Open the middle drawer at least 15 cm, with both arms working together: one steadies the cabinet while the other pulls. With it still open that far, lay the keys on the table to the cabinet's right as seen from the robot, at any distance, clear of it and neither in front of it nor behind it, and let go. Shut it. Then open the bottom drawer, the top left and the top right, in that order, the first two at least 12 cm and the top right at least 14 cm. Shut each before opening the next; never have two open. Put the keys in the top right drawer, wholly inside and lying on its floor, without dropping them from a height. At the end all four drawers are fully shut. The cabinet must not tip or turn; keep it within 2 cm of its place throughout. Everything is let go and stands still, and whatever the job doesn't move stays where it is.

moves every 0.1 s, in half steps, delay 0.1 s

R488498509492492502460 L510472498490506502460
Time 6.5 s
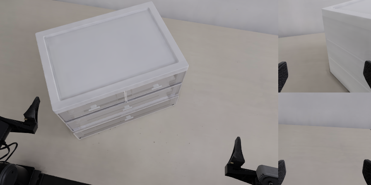C564 R572628278522523595598494479100 L424628311515520597597514482099

R475496518485486505460 L519446494482512504460
R468492523479480507471 L527422492477516505460
R461490527477478507490 L533416491473518506460
R457492530475478506500 L537420492471520506460
R459496529477480505500 L537430492471520506465
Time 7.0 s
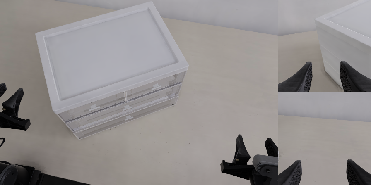C564 R567628282511535593599496490057 L428615309521533592595515473028

R450500535472476504500 L548436496468524505481
R439504542468472503500 L557440500462526506500
R427510542466472501500 L567456508461528508500
R423516541466474501500 L572472511461528508500
R441514531473482500500 L555488510471518506500
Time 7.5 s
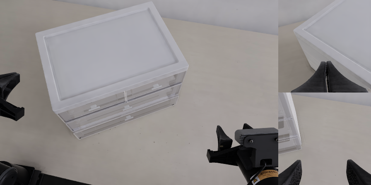C564 R555629289492555583600500510057 L438603309534554577588511454000

R442518525477486497500 L550504514473514506500
R435524522478486494500 L555512517475512506500
R425528522478484494500 L563518517473516506500
R422526519483486496500 L570522513473516506500
R419524513489488494500 L572526511473516508500
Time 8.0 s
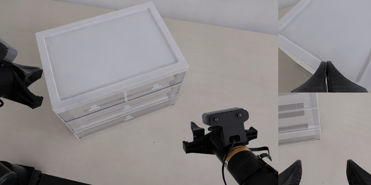C564 R541635294483569571598501522057 L449604313538570561582506442000

R416522510491492496500 L575528508473516508500
R445514510495496497500 L552518505481510506500
R445514510 L531508501488504503500
R437520510499498496500 L514502499494500499500
R421522511499498496500 L508496498
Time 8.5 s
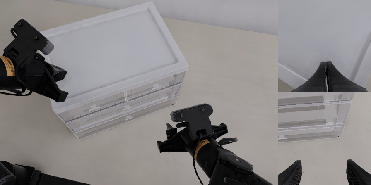C564 R526640295481574565596501528057 L459609314537579548577503436000

R443514512 L508498498
R443514512503500497500 L508498498
R437520512505498497500 L506498499
R429524513505500497500
R443516512505500497500
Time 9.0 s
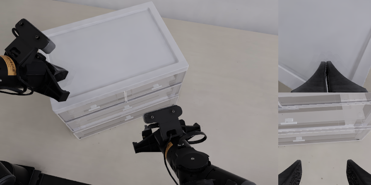C564 R512645296480574564595500530057 L459609314538580547577502436000

R454512512505498497500
R461510510505496497500
R463512510507496496500
R468508511508496498500
R473506510506496499500
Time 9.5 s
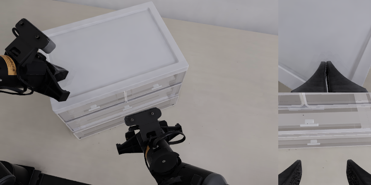C564 R503649296479574564595499532057 L460609314538580547577501436000

R478502511505498497500
R479502509505498497500
R479504507505498497500
R481504508506498499500
R486502509
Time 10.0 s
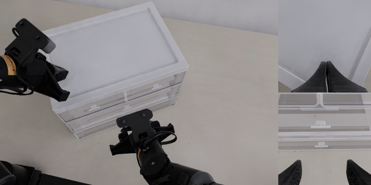C564 R499651297477573565594499534057 L460609314538580547577501436000

R490498508
R493496508
R495496507
R497496507
R497496507
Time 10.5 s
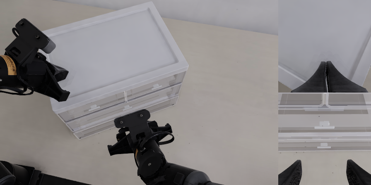C564 R497652297477572565594499535057 L460609314538580547577501436000

R499496506
R499496504
hold
hold
hold
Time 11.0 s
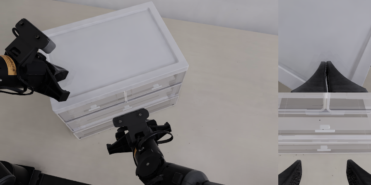C564 R497651298477572566594498535057 L460609314538580547577501436000

hold
R499502506 L500502500
R496502511 L500506500
R495502513 L500506500
R495502515 L500510500
R496502517 L502512498
R495502515 L502512498
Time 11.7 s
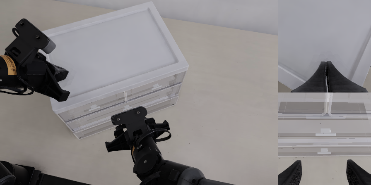C564 R496651300478571567594497534057 L460609314538580547577501436000

R493502516 L500514498
R493502516 L498514500
R493502516 L498512500
R493502516498496500500 L498512500
R491502516 L498512500
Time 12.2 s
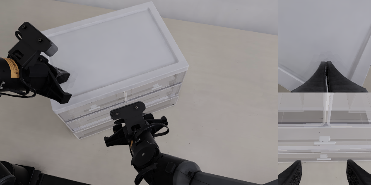C564 R495652303478571567594497534057 L460611314538580546577501436000

R493502516 L498510500
R493502516 L498510500
R493502516 L498510500
R493502514 L498510500
R493502516 L498510500
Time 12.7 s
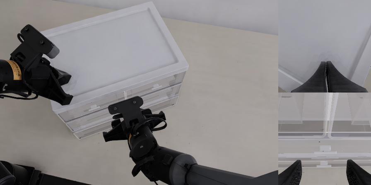C564 R494652306478572566594497535057 L460612313538580546577500436000

R493502516 L498512500
R493502516 L496510501
R496502509 L496514501
R499502504 L496516501
L496516501
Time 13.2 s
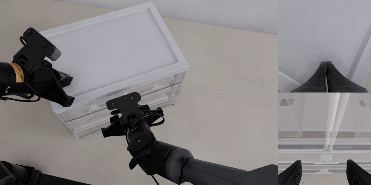C564 R493652309478571566594497535057 L461614313538580545577500436000

L494516501
L495516503
L495514503
L495516503
L495516503
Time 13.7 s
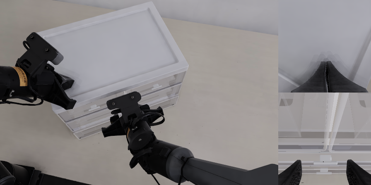C564 R493652309477572566593497536057 L461617313538580545577500436000

L494514501
L494518501
L492524500
L492524500
L491530498
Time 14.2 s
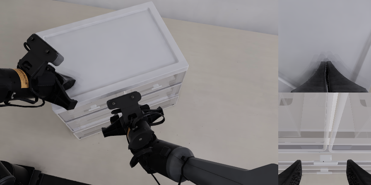C564 R493652309477572565593498536057 L462618314540578548577499436000

L489536496497500507500
L489538494497500507500
L500500500500500500500
L500500500
hold
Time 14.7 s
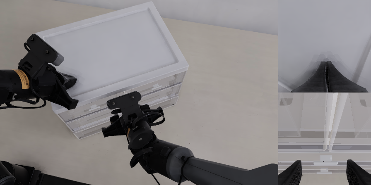C564 R493652309477572565593498536057 L462618314542576549577499436000

L498504500
L498504500
L498504500
R501500504500500500461 L498508500
R502502508500498498461 L498512500
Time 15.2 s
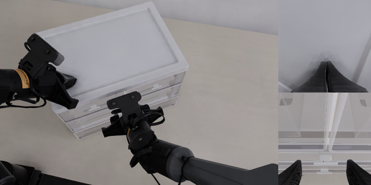C564 R493652309477572565593498536050 L462618315541577549577499436000

R501500506500498500475 L498512498
R498502502500498500490 L498510500
R498502502500500500490 L498510500
R498502502500500500490 L498510498
R507502478498500498490 L498510498
R517502455 L498512498
R528504431493500497490 L498510498
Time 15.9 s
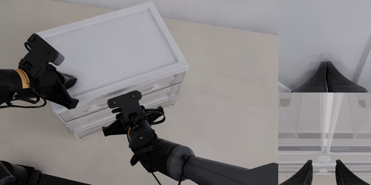C564 R493652309477572565593498536029 L462618315542576549577499436000

R537504414493500495490 L498510498
R533504423493500495490 L497510497
R534502423493500495490 L497510497
R536502419493500495490 L497508497
R531502428495500495490 L495508497
